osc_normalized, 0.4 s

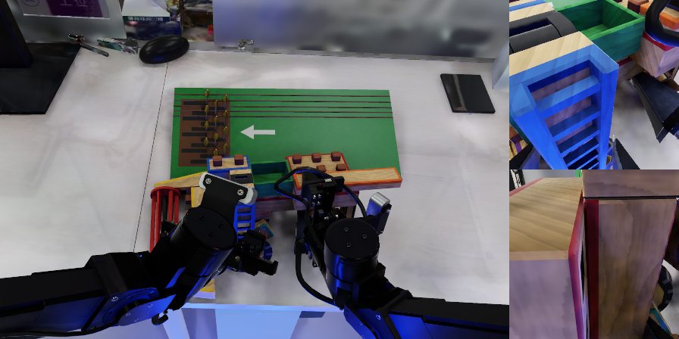R 376 -78 113, 92 30 -26, -26 -4 -97, 79. L 306 15 112, 73 -38 -56, -37 -92 14, 46. Camera -1 -2 701, 57 1 -82, 8 -100 4

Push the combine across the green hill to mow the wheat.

[0.003, -0.006, 0.006, -0.009, -0.008, -0.009, 0.11, -0.004, 0.001, 0.006, -0.004, 0.002, 0.006, -0.12]
